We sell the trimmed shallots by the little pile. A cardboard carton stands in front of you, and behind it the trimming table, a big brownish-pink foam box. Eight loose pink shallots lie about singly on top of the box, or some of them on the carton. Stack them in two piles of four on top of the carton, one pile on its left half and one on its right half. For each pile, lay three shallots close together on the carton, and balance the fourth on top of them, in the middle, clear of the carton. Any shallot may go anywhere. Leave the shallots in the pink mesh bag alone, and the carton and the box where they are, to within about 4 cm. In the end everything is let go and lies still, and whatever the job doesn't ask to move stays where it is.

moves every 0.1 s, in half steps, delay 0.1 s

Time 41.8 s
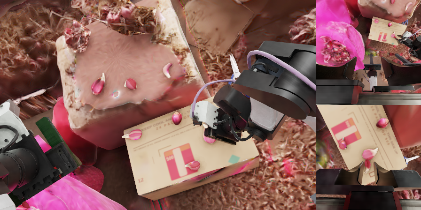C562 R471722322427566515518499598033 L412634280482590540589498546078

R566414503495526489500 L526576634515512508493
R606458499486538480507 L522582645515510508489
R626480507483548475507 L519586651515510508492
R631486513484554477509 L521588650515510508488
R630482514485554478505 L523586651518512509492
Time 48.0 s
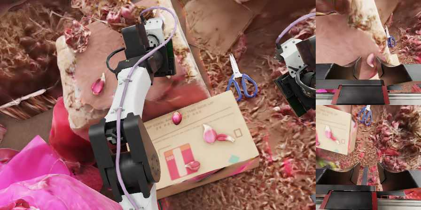C562 R530698329474586544587501549058 L441704370507578562600497492048

L502506495
L502506495
L500504496
L500506496
L500504496
L500504496498500501494
L500504496498500501494
L500504496498500501488
L496504496498498501488
L495504494498498501488
L495504494498498501488
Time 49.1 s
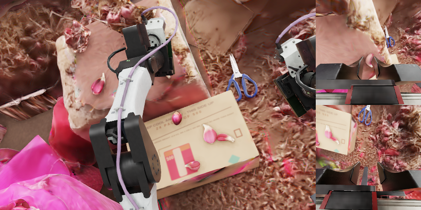C562 R530698329474586544587501549058 L442704370508578563600497491031

L495504494498498501488
L492504493496498502488
L494504492496498502488
L494504492496498502494
L494504492496498502494
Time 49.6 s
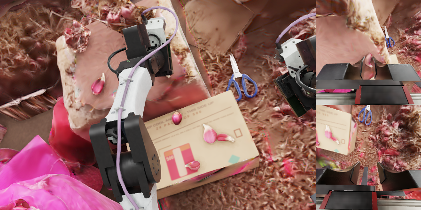C562 R530698329474586544587501549058 L443704371508577563600497491023

L492438506507498501494
L491370518517498503504
L496332504517500503500
L500292496520502504500
L527298469524512504500
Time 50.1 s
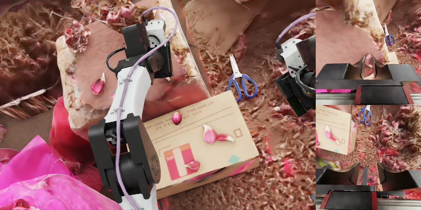C562 R530698329474586544587501549058 L443701366509581558599495491023

L554322442524520504500
L585368414521530503500
L606404412521538501500
L610446426524544499500
L607466441530544497500
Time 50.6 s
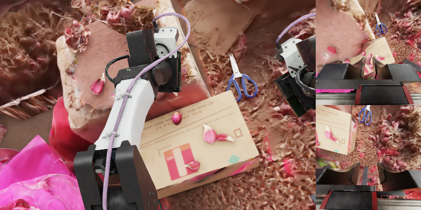C562 R530698329474586544587501549058 L458691342517584551597496475023

L588520466529540495500
L573564486526534494500
L554578516530528492500
L544586534532524493500
L536572547534520492500
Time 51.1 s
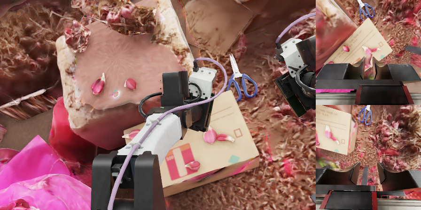C562 R530698329474586544587501549058 L470715324526586543590493458023

L534552555534516492500
L530514565536514491500
L528492571536512491500
L524474566531508491500
L520466559527508491500
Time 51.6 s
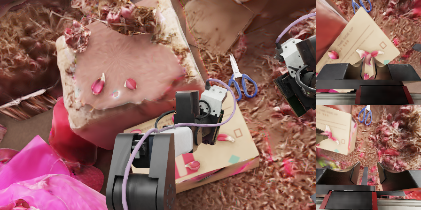C562 R530698329474586544587501549058 L472729324529584545588495453023

L519464553523506493500
L517464548522506494500
L516466546519506493500
L515466544519506493500
L515468539517506494500
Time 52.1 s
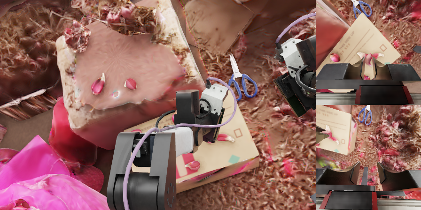C562 R530698329474586544587501549058 L473728326531582548587495451023

L511472535513504496500
L508476530510502497500
L504480522508500498500
L502488513
L499494503
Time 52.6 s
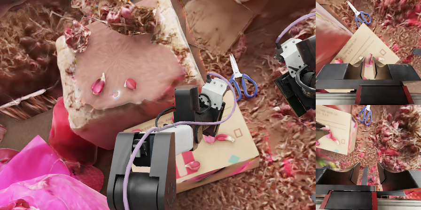C562 R530698329474586544587501549058 L474725331534578552586497450023

L500496500
L500496500
L500496500
L500496500
L500496500
L498496501
L498496501
L500496500
L500496500
L498496501
L501490515503498501500
L503484530507496501500
L507488532506494499500
L506500526504490500500
L502514517501488502500
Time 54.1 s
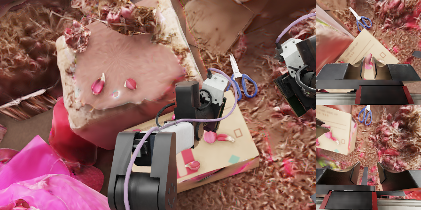C562 R530698329474586544587501549059 L476722334534576555586498449023

L497522513499488503500
L493542504496490502500
L488560490493490504500
L489570487493492504500
L488570490493492504500
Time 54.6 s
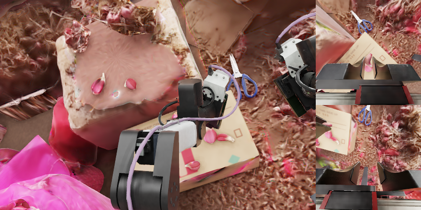C562 R530698329474586544587501549059 L477724336533575557588498452023

L491564491493494504500
L491562491493494504500
L489562483493494504500
L489560478493494504500
L489554478493494504500
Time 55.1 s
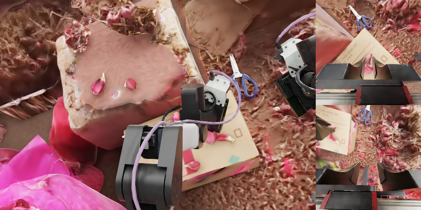C562 R530698329474586544587501549059 L477729335533576556588498452023

L489552477493494504500
L488552475490494503500
L489552472488494504500
L488552470488494504500
L489550472488494504500
